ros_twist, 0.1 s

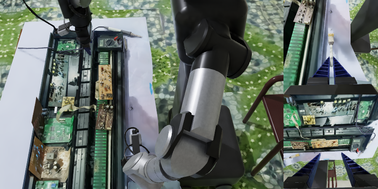R 395 -165 244, 0 -1 -100, -1 -100 1, 72. L 212 287 74, 4 -58 -81, -100 -7 0, 12. Camera 219 749 1183, -3 -57 -82, -100 6 0

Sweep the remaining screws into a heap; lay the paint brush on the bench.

right_twist: {linear: {x: 0.000, y: 0.000, z: 0.000}, angular: {x: 0.00, y: 0.00, z: 0.00}}
right_gripper: {position: 0.072}
left_twist: {linear: {x: -0.001, y: -0.025, z: -0.030}, angular: {x: 0.00, y: 0.00, z: 0.00}}
left_gripper: {position: 0.000}
